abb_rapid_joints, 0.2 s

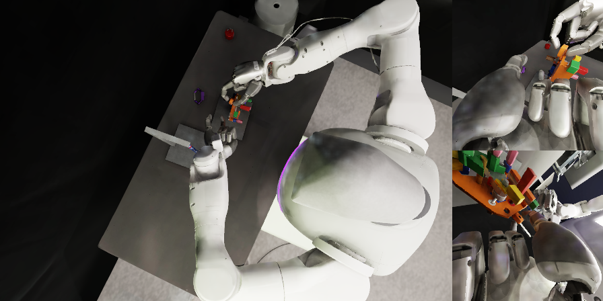R joints 92 -70 -24 107 -60 -18 11, 447 -137 218, 11 81 -58, -99 11 -3, 21, tips -51 -72 198, -47 -98 197, -29 -70 100, -9 -76 95, 8 -85 85. L joints 100 -33 -30 93 102 -26 -17, 470 -62 201, 54 -84 -4, -63 -38 -67, 42, tips -49 71 196, -47 122 196, -23 78 97, -4 79 90, 17 85 83. Camera 347 107 1089, 4 -9 -100, -90 -44 0
T_ROB_R: MoveAbsJ [92.1,-69.8,-24.3,107.1,-60.5,-17.8,10.9], vmax, fine, tool0;
T_ROB_R: g_MoveTo 20.7;
T_ROB_R: Set_thumb [-50.6,-72.0,197.9];
T_ROB_R: Set_index [-47.3,-98.4,196.7];
T_ROB_R: Set_middle [-29.2,-70.3,100.1];
T_ROB_R: Set_ring [-9.1,-75.6,95.2];
T_ROB_R: Set_little [8.5,-85.0,84.8];
T_ROB_L: MoveAbsJ [99.7,-32.9,-29.8,93.5,102.5,-25.6,-17.1], vmax, fine, tool0;
T_ROB_L: g_MoveTo 42.3;
T_ROB_L: Set_thumb [-49.4,71.3,196.2];
T_ROB_L: Set_index [-47.1,122.0,196.0];
T_ROB_L: Set_middle [-23.4,77.7,97.2];
T_ROB_L: Set_ring [-3.7,78.7,90.5];
T_ROB_L: Set_little [16.5,85.3,83.2];

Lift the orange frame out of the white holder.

T_ROB_R: MoveAbsJ [92.8,-71.5,-24.1,107.5,-60.5,-16.5,11.5], vmax, fine, tool0;
T_ROB_R: g_MoveTo 22.5;
T_ROB_R: Set_index [-47.0,-97.6,196.3];
T_ROB_L: MoveAbsJ [100.3,-33.3,-30.8,95.2,98.8,-23.4,-14.6], vmax, fine, tool0;
T_ROB_L: g_MoveTo 56.2;
T_ROB_L: Set_thumb [-51.6,66.4,197.1];
T_ROB_L: Set_index [-49.5,128.1,196.9];
T_ROB_L: Set_middle [-23.5,77.7,97.1];
